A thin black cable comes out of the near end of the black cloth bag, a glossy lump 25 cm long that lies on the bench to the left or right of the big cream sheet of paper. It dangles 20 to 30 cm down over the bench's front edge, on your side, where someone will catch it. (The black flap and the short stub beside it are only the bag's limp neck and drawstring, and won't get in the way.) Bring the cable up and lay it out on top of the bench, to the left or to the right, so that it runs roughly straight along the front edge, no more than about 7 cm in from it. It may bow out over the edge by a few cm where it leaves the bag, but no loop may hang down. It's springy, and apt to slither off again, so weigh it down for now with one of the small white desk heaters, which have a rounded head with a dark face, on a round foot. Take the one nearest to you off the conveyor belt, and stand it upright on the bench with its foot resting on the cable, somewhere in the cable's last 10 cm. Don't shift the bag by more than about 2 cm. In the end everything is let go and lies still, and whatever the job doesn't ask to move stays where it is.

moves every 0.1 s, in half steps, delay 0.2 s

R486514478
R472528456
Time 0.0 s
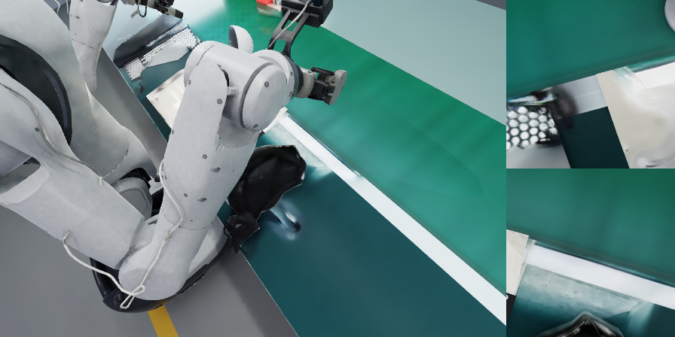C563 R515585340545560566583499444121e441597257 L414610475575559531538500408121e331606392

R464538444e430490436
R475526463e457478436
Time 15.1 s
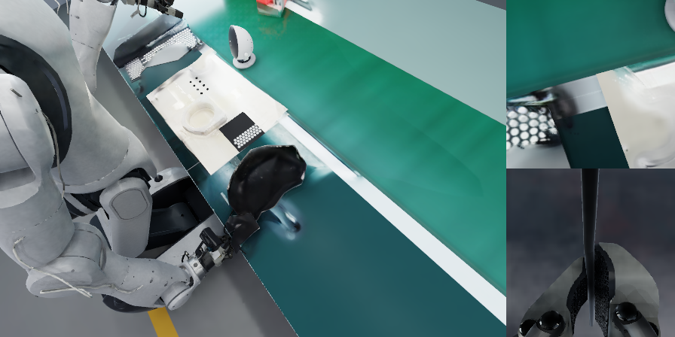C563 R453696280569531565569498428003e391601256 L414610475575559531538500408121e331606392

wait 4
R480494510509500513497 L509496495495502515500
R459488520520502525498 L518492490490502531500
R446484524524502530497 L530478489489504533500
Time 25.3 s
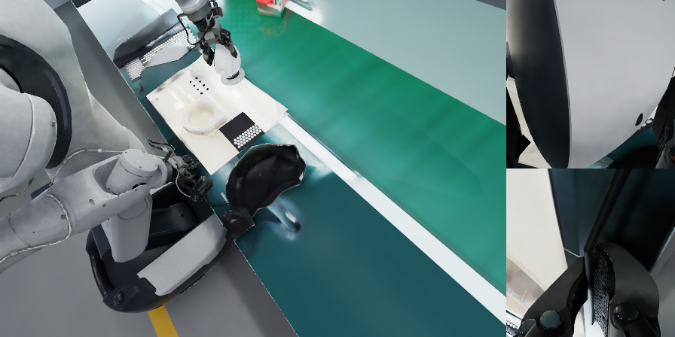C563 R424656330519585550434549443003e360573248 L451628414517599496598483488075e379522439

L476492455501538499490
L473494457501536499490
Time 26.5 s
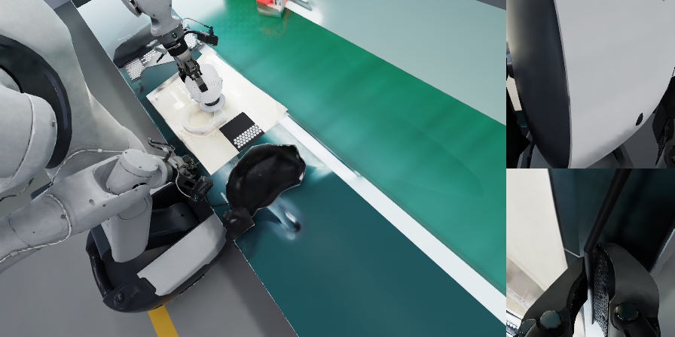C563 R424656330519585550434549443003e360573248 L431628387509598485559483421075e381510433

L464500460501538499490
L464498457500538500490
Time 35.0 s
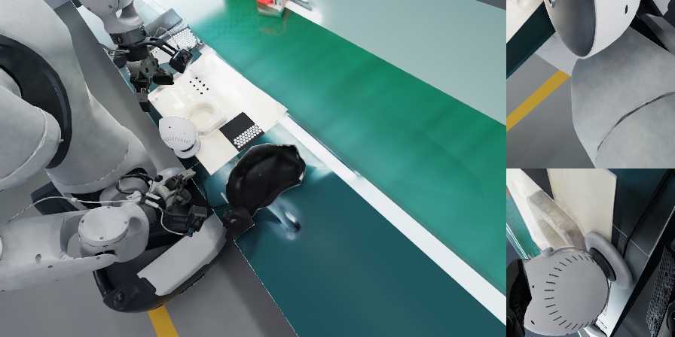C563 R430638309534563570449575458073e353548245 L414611360493596472496472404120e380501428

hold
hold
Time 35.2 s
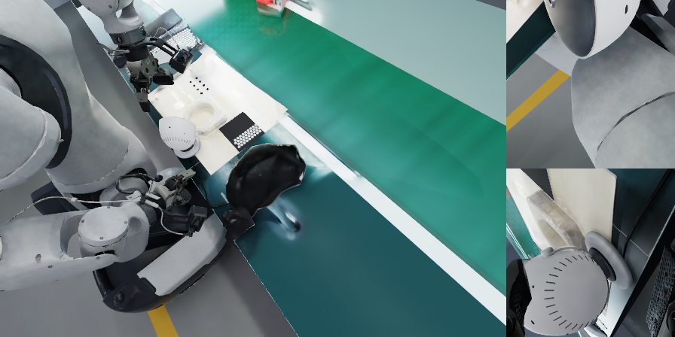C563 R430638309534563570449575458073e353548245 L414611360493596472496472404120e380501428

hold
hold
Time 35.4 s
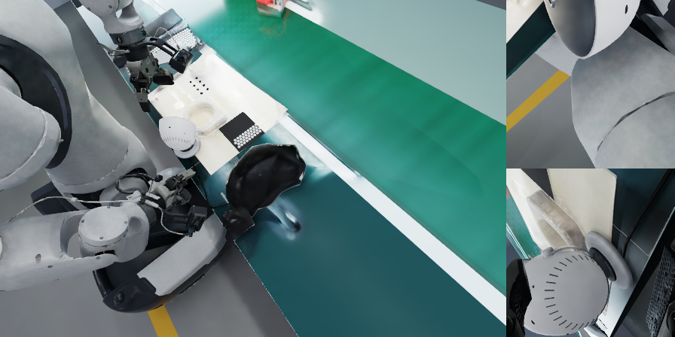C563 R430638309534563570449575458073e353548245 L414611360493596472496472404120e380501428

hold
hold
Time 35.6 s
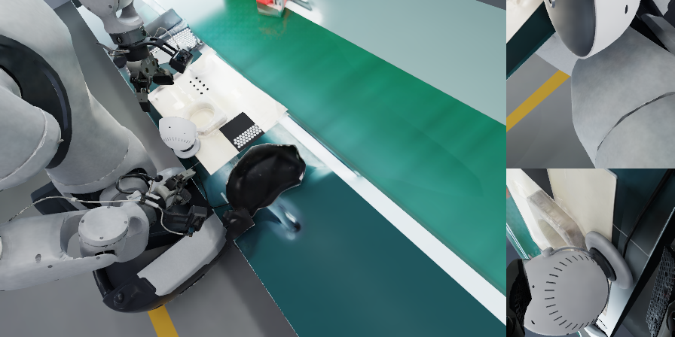C563 R430638309534563570449575458073e353548245 L414611360493596472496472404120e380501428

hold
hold
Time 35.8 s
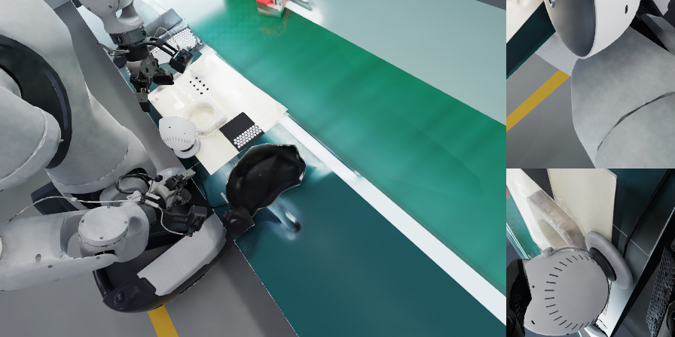C563 R430638309534562570449575458073e353548245 L414611360493596472496472404120e380501428

hold
hold
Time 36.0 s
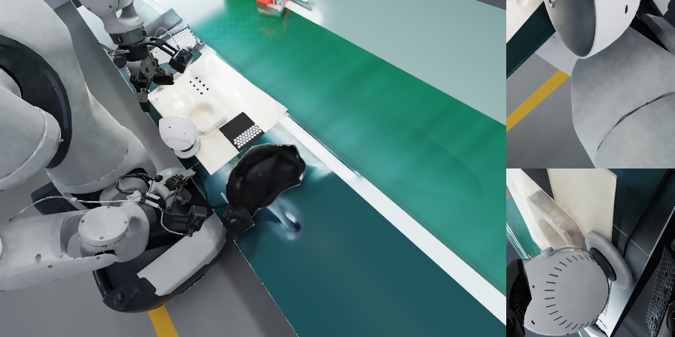C563 R430638309534562570449575458073e353548245 L414611360493596472496472404120e380501428

done
